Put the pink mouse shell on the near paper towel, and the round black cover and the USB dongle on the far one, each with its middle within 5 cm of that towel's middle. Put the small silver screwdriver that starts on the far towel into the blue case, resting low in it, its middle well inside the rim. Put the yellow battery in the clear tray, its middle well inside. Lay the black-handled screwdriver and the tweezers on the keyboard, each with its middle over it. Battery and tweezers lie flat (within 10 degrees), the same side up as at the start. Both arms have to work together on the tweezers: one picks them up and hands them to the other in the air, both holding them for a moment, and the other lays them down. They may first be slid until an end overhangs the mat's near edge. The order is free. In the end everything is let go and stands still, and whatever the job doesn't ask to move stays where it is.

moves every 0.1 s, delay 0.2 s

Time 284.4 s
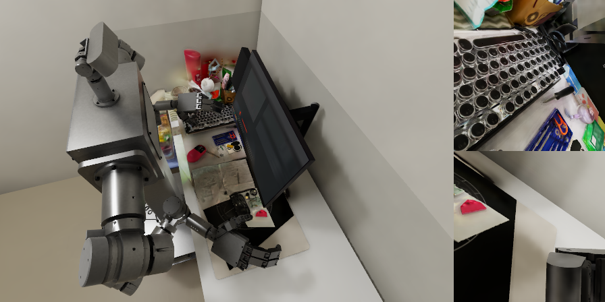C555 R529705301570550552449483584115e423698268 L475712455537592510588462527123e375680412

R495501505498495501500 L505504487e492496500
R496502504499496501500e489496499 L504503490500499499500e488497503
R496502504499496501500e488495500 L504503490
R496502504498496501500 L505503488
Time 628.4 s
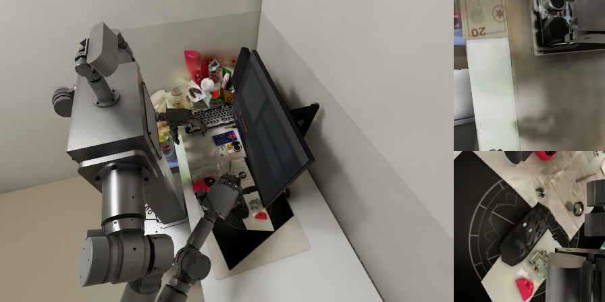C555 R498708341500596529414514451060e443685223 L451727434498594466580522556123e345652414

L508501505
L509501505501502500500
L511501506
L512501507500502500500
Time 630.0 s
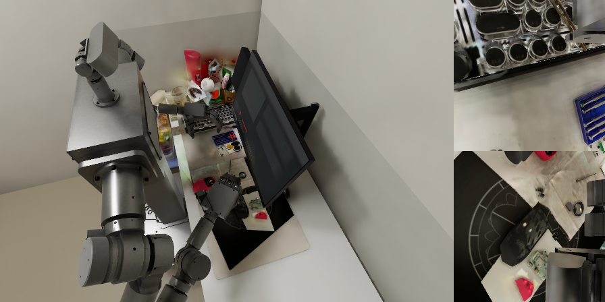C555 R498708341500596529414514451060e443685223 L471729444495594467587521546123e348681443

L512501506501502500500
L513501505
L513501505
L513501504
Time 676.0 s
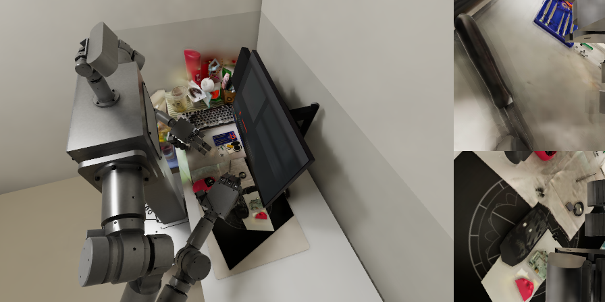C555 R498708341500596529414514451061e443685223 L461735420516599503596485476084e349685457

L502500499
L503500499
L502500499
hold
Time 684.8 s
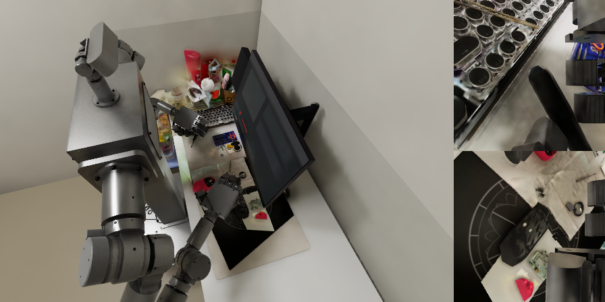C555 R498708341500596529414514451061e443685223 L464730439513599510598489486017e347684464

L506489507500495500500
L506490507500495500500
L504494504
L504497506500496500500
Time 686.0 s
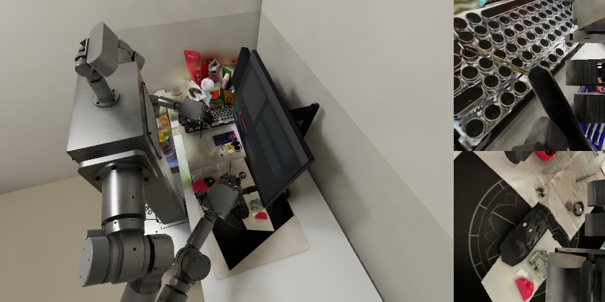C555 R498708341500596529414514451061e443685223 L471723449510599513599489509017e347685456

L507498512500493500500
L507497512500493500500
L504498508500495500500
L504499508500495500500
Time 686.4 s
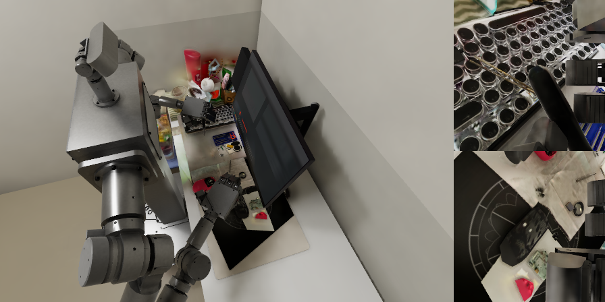C555 R498708341500596529414514451061e443685223 L474723454508599514598490519017e348685453

L506500511500494500500
L507500512500494499500
L507500513500494499500
L506500512500494500500
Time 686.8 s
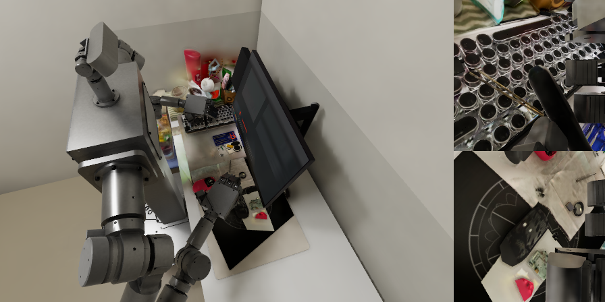C555 R498708341500596529414514451061e443685223 L476722458507599514596489527017e350686449

L506500511500494500500
L506501512500494500500
L506502512500495500500
L506503512500495500500
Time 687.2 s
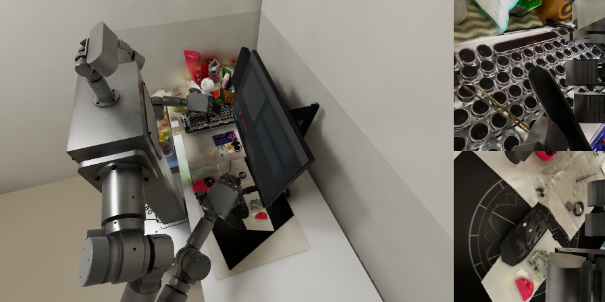C555 R498708341500596529414514451061e443685223 L479722463506599515593489535017e353687446

L506503513500495500500
L506502513500495500500
L505502511500496500500
L504502510500496500500
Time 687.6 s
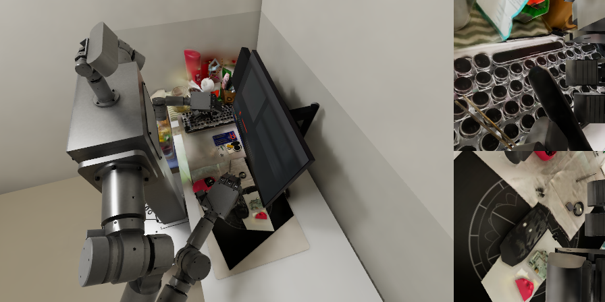C555 R498708341500596529414514451061e443685223 L481724468505599515590489541017e356688444

L504502509500496500500e509502491
L505502509500497500500
L504502508500497500500
L503502507
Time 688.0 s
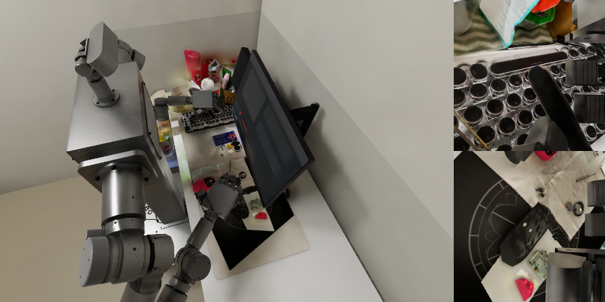C555 R498708341500596529414514451061e443685223 L483725472504599516588489547017e360690441

L503502506500497500500
L503501506e506501494
L503501505500498500500
L502501505
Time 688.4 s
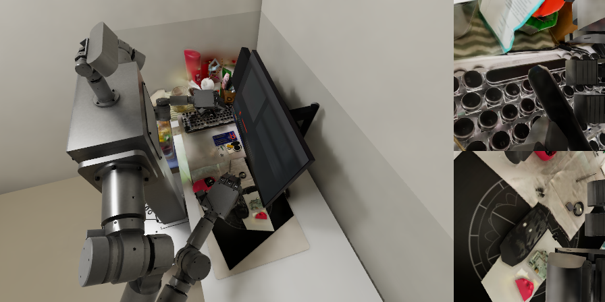C555 R498708341500596529414514451061e443685223 L484726476503599516586489550017e363691440

L502501504499498499500
L502501504
L501502502e502501500
L501503502
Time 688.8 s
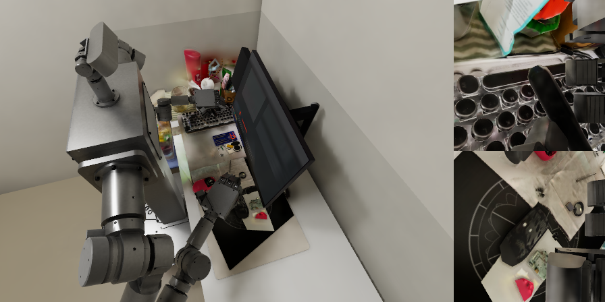C555 R498708341500596529414514451061e443685223 L485726478503599516584489553017e365691438

L501503501500499500500
L501502501
L501502501
L500502501
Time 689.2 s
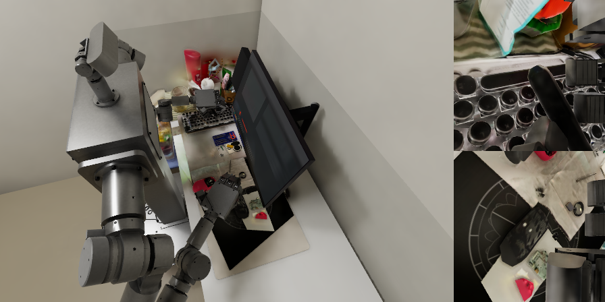C555 R498708341500596529414514451061e443685223 L486727479503599516584489554017e366691437

L500502501
hold
L501502501500499500500
L501502501
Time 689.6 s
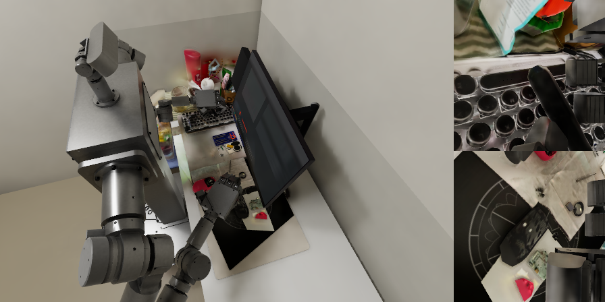C555 R498708341500596529414514451061e443685223 L486728479503599516584489554017e366691437

L501502501
L500502501
L500502501
hold
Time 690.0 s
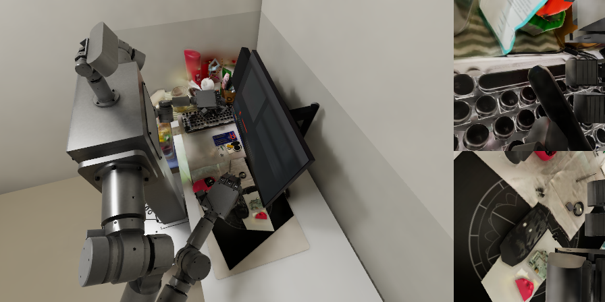C555 R498708341500596529414514451061e443685223 L486729479503599516583489554017e367691436

L501501500
hold
hold
hold
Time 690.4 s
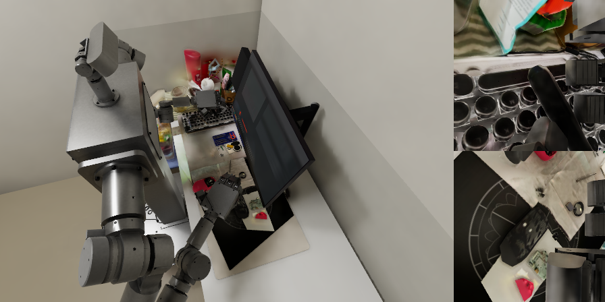C555 R498708341500596529414514451061e443685223 L486730480503599516583489554017e368692436

hold
L500501500
L500503500
L500504500
L500503500
hold
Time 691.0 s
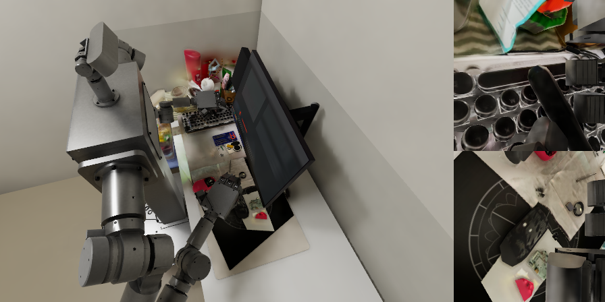C555 R498708341500596529414514451061e443685223 L486730480503599516583489554017e368691435

hold
L500499500500499500510
L500497500500499500509
hold
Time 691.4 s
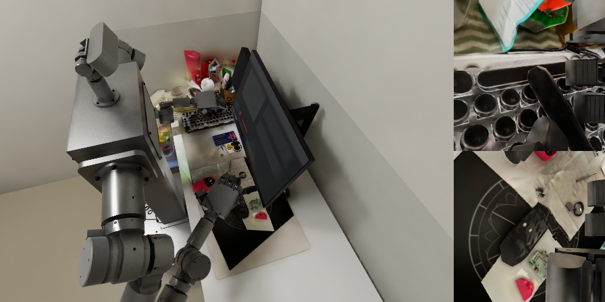C555 R498708341500596529414514451061e443685223 L486731480503599516583489555019e369691435

hold
hold
hold
L500496500500500500514
L500491500500500500514
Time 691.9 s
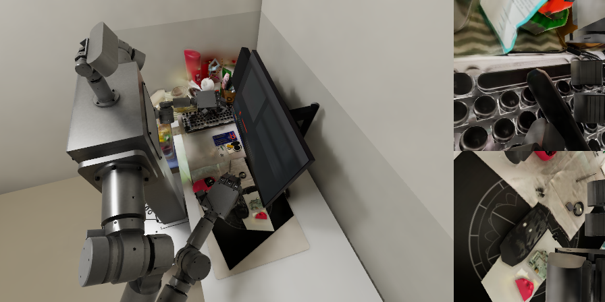C555 R498708341500596529414514451061e443685223 L486730480503599516582489555022e369691434

L499488499500500500512
L499487498501500500508
L499489498
L499490498
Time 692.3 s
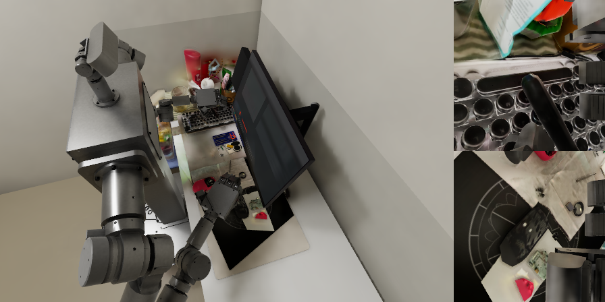C555 R498708341500596529414514451061e443685223 L487726480503599516582489556039e367691437

L499488497
L499489498
L499495499
hold
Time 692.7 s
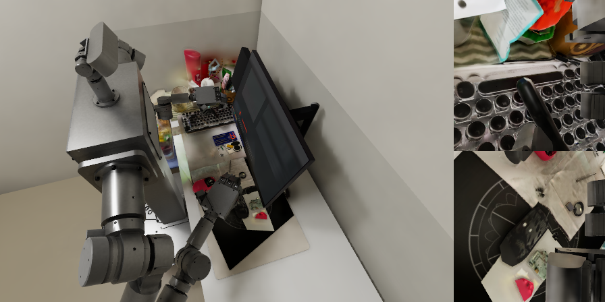C555 R498708341500596529414514451061e443685223 L486721478503599516582489556041e364691440

hold
hold
hold
L500499494498502500513e494502515
L499498488496503501513e491502522
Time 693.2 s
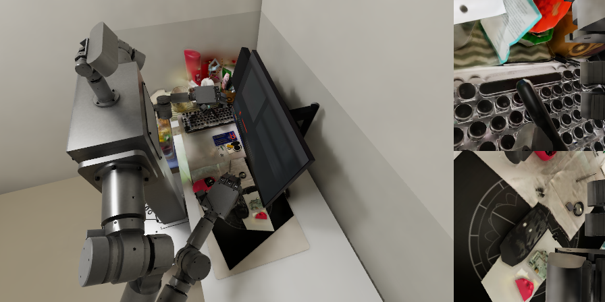C555 R498708341500596529414514451061e443685223 L486721478503599517583488555041e363691441

L499498487496504501506
L499499489498504500500
L499498488497503500500
L499498486496503500500e495499512
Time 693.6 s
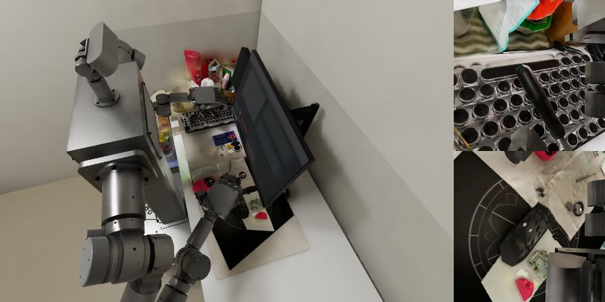C555 R498708341500596529414514451061e443685223 L486720474503599511585492552053e360692448

L499499489498503501500e496499507
L499499488496503501513
L498498488497504500513
L498498487497504500506
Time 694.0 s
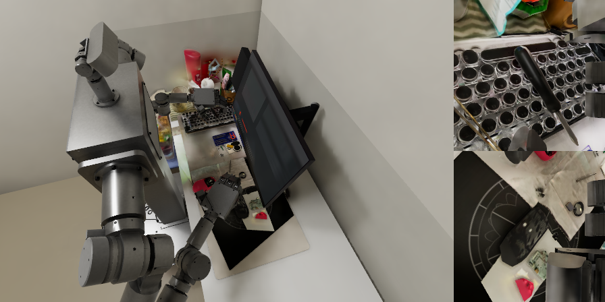C555 R498708341500596529414514451061e443685223 L485719468503600504587496548056e359692451

L499498486496503500500
L499499487496503500500
L499499487496504500500
L499498488497503501500
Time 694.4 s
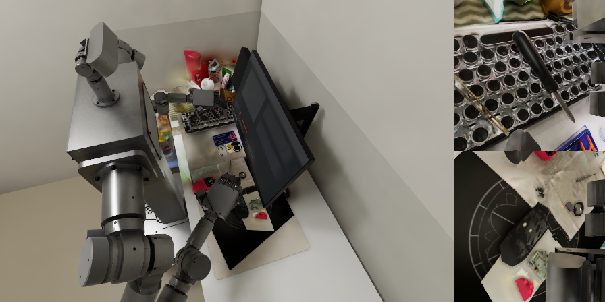C555 R498708341500596529414514451061e443685223 L485719462503600499590498544064e358691450

L500499488497503501513e502500493
L500501488497504501513
L500502486497504501506
L500502486497504501500
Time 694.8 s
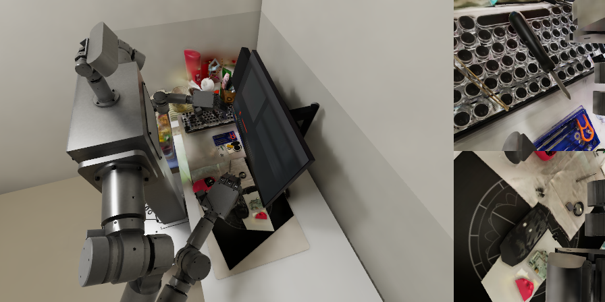C555 R498708341500596529414514451061e443685223 L484718456501600493592502539073e359691449

L501501486496504501500
L501501487497504501500
L500501488497503500500
L501503488498503501512
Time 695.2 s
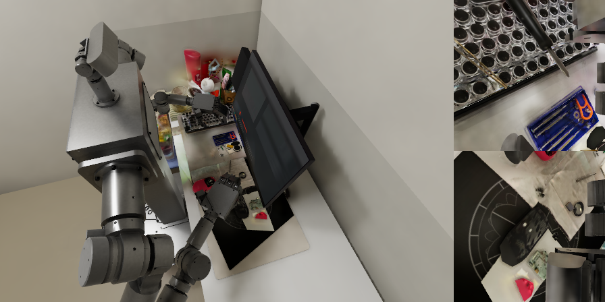C555 R498708341500596529414514451061e443685223 L484719450499599488594505534076e359691448

L502504487498504502512
L502504488498504501505
L502505488498504501500
L502505488498504501500
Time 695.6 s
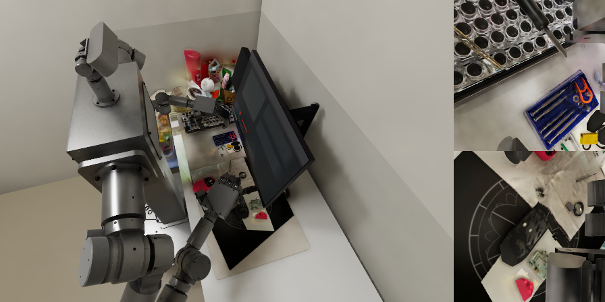C555 R498708341500596529414514451061e443685223 L485720445497599485596508528086e361692448

L501504489498504501500
L501503490498503502500
L501502494e504501495
L501502495499502500512
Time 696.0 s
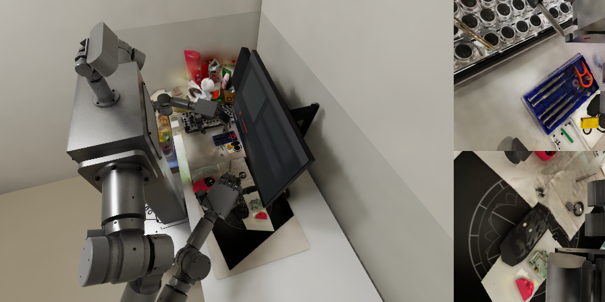C555 R498708341500596529414514451061e443685223 L485722440494598482597510523086e363693448

L501503493498503500512
L501503493499502501505
L501502494499502501500e504501495
L501502494
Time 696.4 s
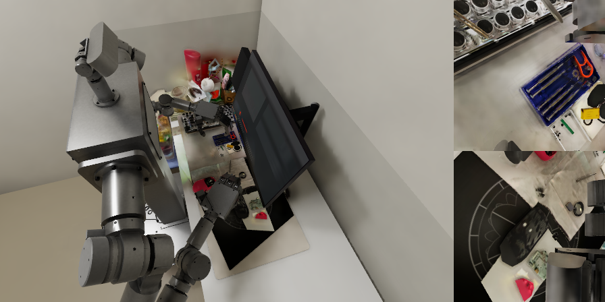C555 R498708341500596529414514451061e443685223 L485723438492598480597512519096e364694448

L501502495499502501500
L501502496
L501502495
L501502496499501500500
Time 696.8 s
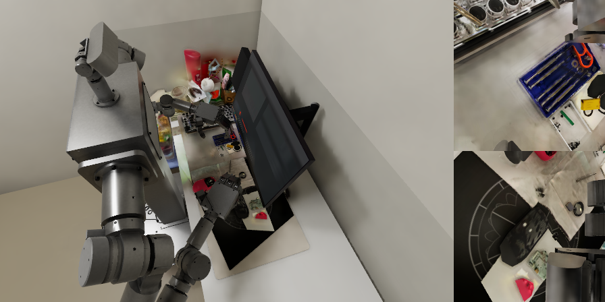C555 R498708341500596529414514451061e443685223 L486724435490597479598513516096e366694447

L501501497
L501501497500501501500
L500501497
L500501498500501500500
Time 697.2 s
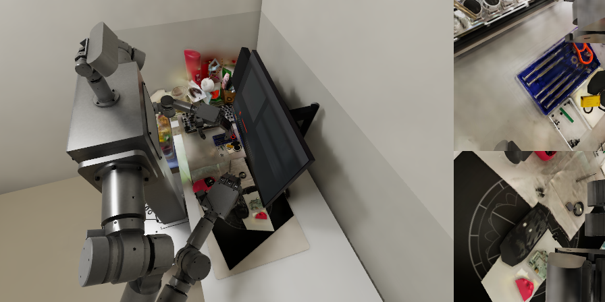C555 R498708341500596529414514451061e443685223 L486724433490597478598514515096e366694447

L500501498
L501501498499501500500
L501501498
L501501498
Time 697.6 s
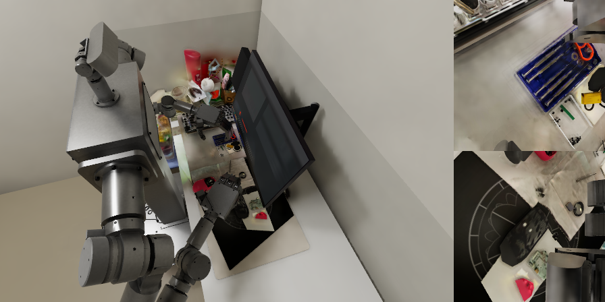C555 R498708341500596529414514451061e443685223 L486725433489597478598514514096e367694447

L500501497500501501500
L500501498
L500501498
L500501498499501500500
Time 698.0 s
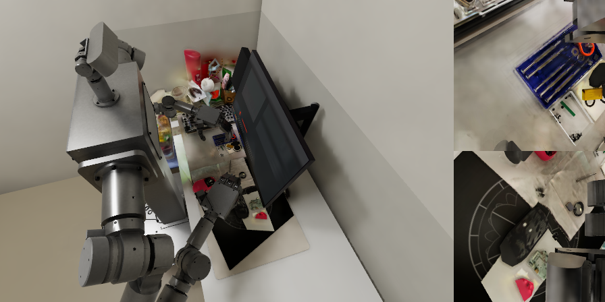C555 R498708341500596529414514451061e443685223 L486725431488597478598515512096e368695447

L501501498
L501500498
hold
hold
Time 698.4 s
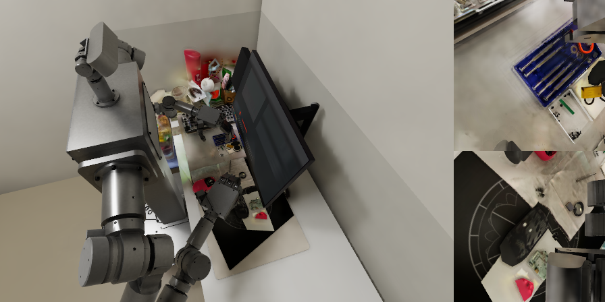C555 R498708341500596529414514451061e443685223 L486726431487597477598515511096e368695447

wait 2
L501504500
L501507500
L501507500
L502507499
L502506499
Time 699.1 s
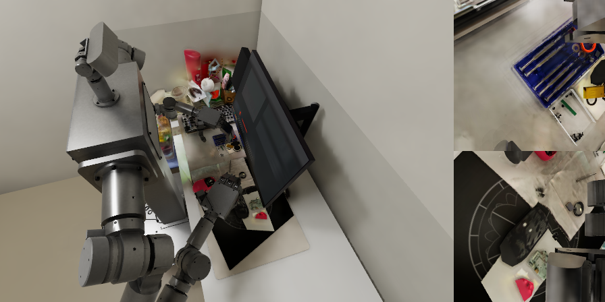C555 R498708341500596529414514451061e443685223 L487727430487597478598515511097e368695447

L501505500
L501505500
L501504500
L501503500
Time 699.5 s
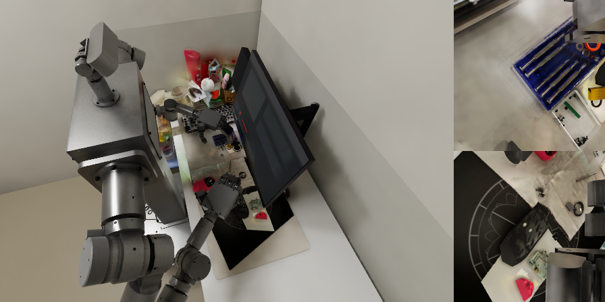C555 R498708341500596529414514451061e443685223 L487730430487597477598515511097e369695448

L501503500
L501503499
L501503500
L501503500
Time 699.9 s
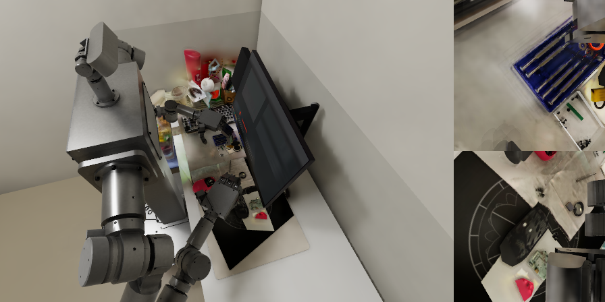C555 R498708341500596529414514451061e443685223 L488731430487597478598515511097e369695448

L500503500
L500502500
L501501500
L500502500
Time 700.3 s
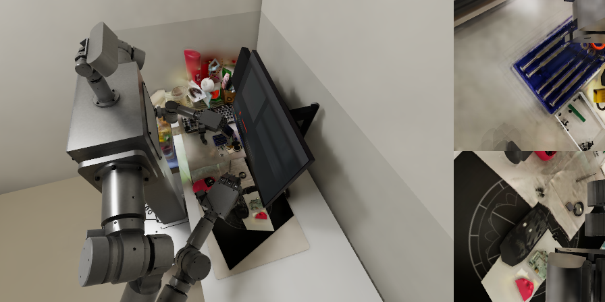C555 R498708341500596529414514451061e443685223 L488733430487597478598515511097e370695448

L500502500
L500502500
L500502500
L500502500
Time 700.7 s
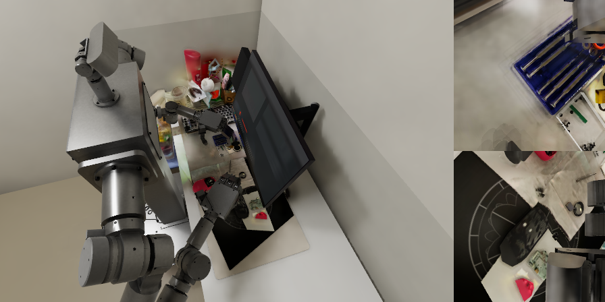C555 R498708341500596529414514451061e443685223 L488733430487597478598515511097e370695448

L500503500
L500503500
hold
hold
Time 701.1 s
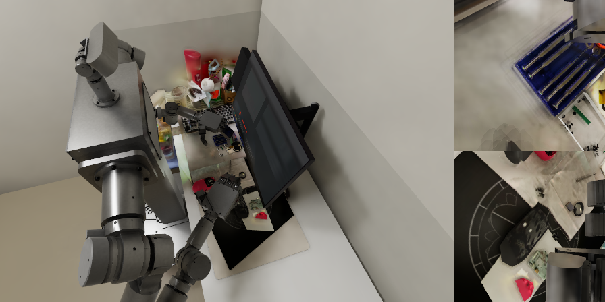C555 R498708341500596529414514451061e443685223 L488734430488597477598515511097e370695447

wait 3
L500500498
L499500497
L499500496
L499500497
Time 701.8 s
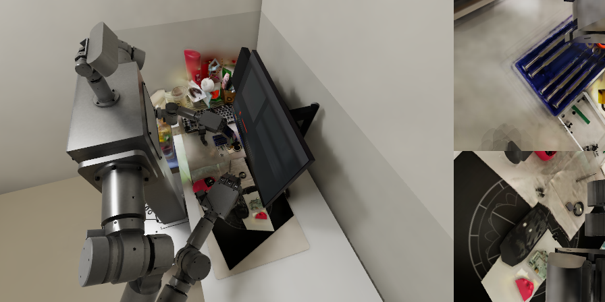C555 R498708341500596529414514451061e443685223 L488734430488597477598515511097e370695447

L499500497
L499499498
L499499498
L499500498
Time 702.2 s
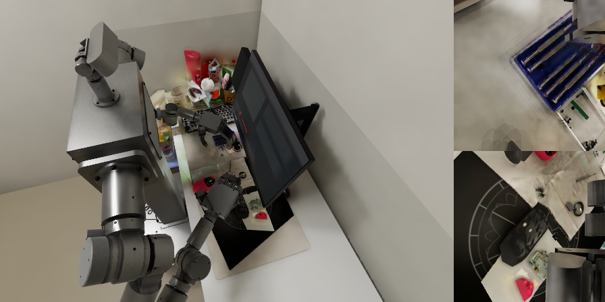C555 R498708341500596529414514451061e443685223 L488735429488597477598515511097e369695446

L498500498
L498500499500501500500
L498500498
L498500498
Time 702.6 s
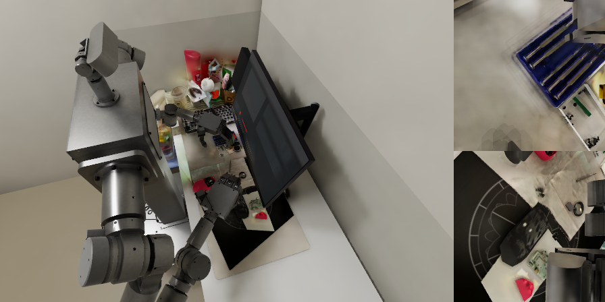C555 R498708341500596529414514451061e443685223 L487735428488597477598515511097e369695446

L498500498
L499500499
L499500499500501500500
L498499498
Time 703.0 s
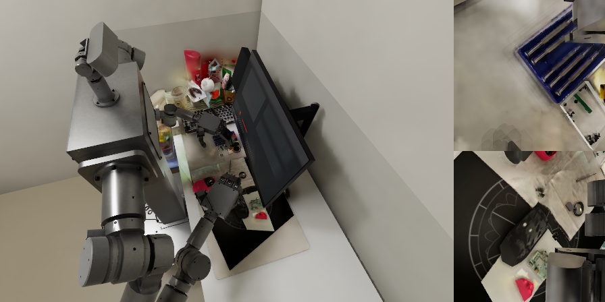C555 R498708341500596529414514451061e443685223 L486735427487597478598515510097e368694446

hold
hold
hold
hold
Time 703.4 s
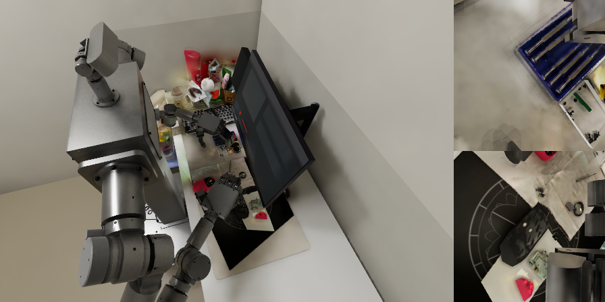C555 R498708341500596529414514451061e443685223 L486735427487597478598515510097e368694446

L502495501501502499500
L504489502502503498500
L504486502504503498500
L502492501503502499500
L507499500506506497491
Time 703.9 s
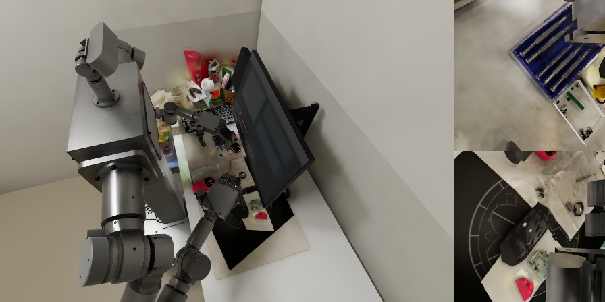C555 R498708341500596529414514451061e443685223 L487732426488597479599514507097e369695448

L512501499510510494491
L509500499507507496500
L509500498507507496495
L512501499511510494495
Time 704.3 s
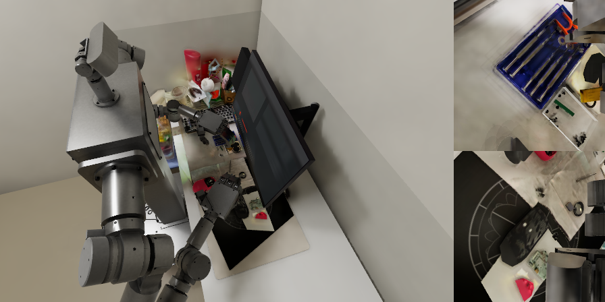C555 R498708341500596529414514451061e443685223 L490731427492599490600508500086e372697452

L509500499507507496500
L509500499506507496494
L510501499509509495494
L510500499508507496500
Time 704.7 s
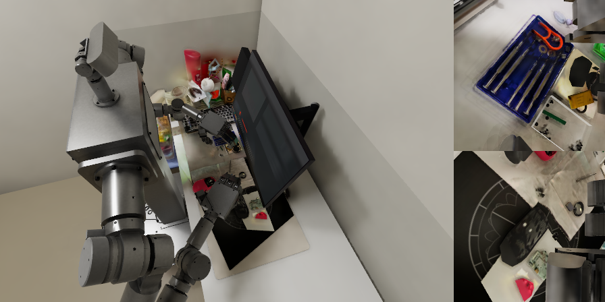C555 R498708341500596529414514451061e443685223 L494730426498600501599502490081e377699456

L509501499507507496495
L509501499507507496494
L508500499506506497500
L507500499506505497500
